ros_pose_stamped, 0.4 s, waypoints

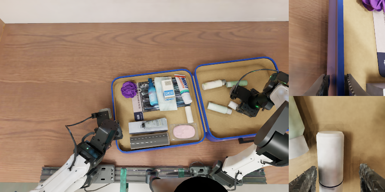R 290 -391 39, 13 16 -98, 84 -55 1, 47. L 206 160 44, 64 -16 -75, 13 -94 31, 15. Camera 18 16 914, 34 2 -94, 1 -100 -2
right_pose: {position: {x: 0.2899, y: -0.3906, z: 0.0394}, orientation: {x: -0.875, y: -0.473, z: -0.095, w: 0.043}}
right_gripper: {position: 0.0467}
left_pose: {position: {x: 0.2058, y: 0.1598, z: 0.0437}, orientation: {x: 0.929, y: 0.114, z: 0.329, w: 0.125}}
left_gripper: {position: 0.0146}

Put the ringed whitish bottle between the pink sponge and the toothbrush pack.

right_pose: {position: {x: 0.2809, y: -0.3852, z: 0.0290}, orientation: {x: -0.876, y: -0.472, z: -0.088, w: 0.053}}
right_gripper: {position: 0.0466}
left_pose: {position: {x: 0.2057, y: 0.1604, z: 0.0432}, orientation: {x: 0.928, y: 0.120, z: 0.329, w: 0.127}}
left_gripper: {position: 0.0075}
